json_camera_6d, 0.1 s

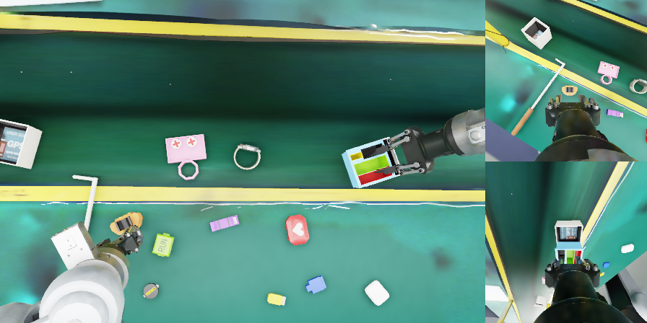R 286 4 776, -50 26 83, 30 95 -11, 32. L -249 150 739, -18 -11 98, 89 -44 11, 54. Camera 868, 6 -13 -99
{"right": {"position": [0.286, 0.004, 0.776], "rotation": [0.813, -0.196, 0.548, 0.302, 0.947, -0.111], "gripper": 0.032}, "left": {"position": [-0.249, 0.150, 0.739], "rotation": [-0.421, -0.890, -0.173, 0.890, -0.443, 0.113], "gripper": 0.054}}

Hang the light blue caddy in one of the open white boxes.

{"right": {"position": [0.295, 0.000, 0.778], "rotation": [0.812, -0.200, 0.548, 0.305, 0.946, -0.108], "gripper": 0.000}, "left": {"position": [-0.249, 0.150, 0.739], "rotation": [-0.420, -0.891, -0.172, 0.890, -0.441, 0.113], "gripper": 0.055}}
